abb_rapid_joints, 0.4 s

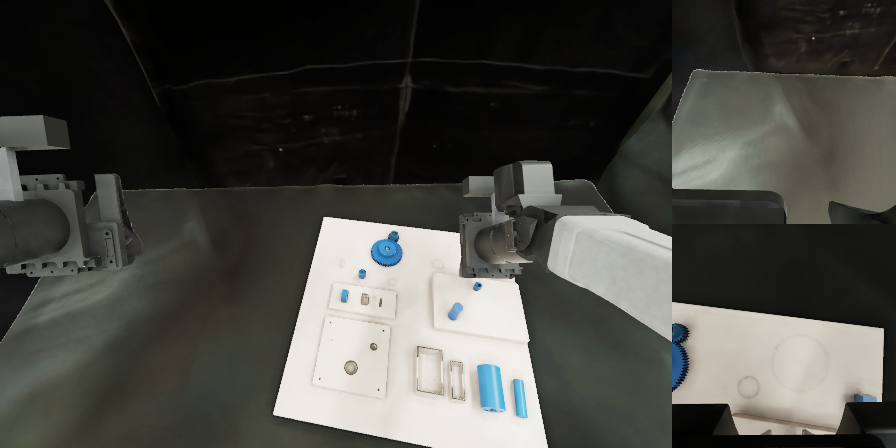R joints -5 94 59 -25 -1 1, 356 -279 46, 51 -3 -86, -9 -100 -2, 26. L joints -1 73 72 -43 -1 1, 334 249 215, 73 1 -69, -1 -100 -2, 74. Camera 86 -31 546, 63 -3 -78, -7 -100 -2
T_ROB_R: MoveAbsJ [-5.2,93.6,58.8,-24.8,-0.9,0.7], vmax, fine, tool0;
T_ROB_R: g_MoveTo 26.0;
T_ROB_L: MoveAbsJ [-0.6,72.5,72.2,-42.9,-1.0,0.7], vmax, fine, tool0;
T_ROB_L: g_MoveTo 73.9;

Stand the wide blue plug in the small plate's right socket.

T_ROB_R: MoveAbsJ [-12.7,86.1,51.8,-13.7,-2.6,-3.1], vmax, fine, tool0;
T_ROB_R: g_MoveTo 26.4;
